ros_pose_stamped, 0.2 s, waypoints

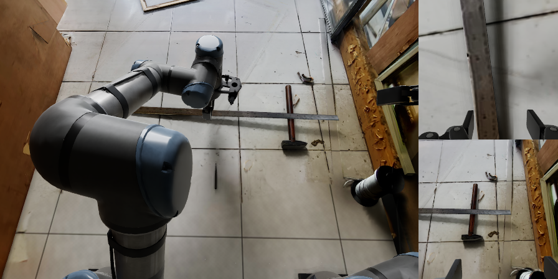R 378 -362 434, 49 -1 -87, 1 -100 1, 88. L 597 31 55, 0 0 -100, -99 16 0, 61. Camera 41 18 892, 46 1 -89, 2 -100 -1
right_pose: {position: {x: 0.3779, y: -0.3625, z: 0.4344}, orientation: {x: 0.967, y: 0.004, z: 0.254, w: 0.004}}
right_gripper: {position: 0.0876}
left_pose: {position: {x: 0.5973, y: 0.0313, z: 0.0553}, orientation: {x: 0.647, y: -0.763, z: 0.000, w: 0.001}}
left_gripper: {position: 0.0605}

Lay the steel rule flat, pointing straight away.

left_pose: {position: {x: 0.6148, y: 0.0378, z: 0.0536}, orientation: {x: 0.686, y: -0.727, z: 0.000, w: 0.001}}
left_gripper: {position: 0.0600}
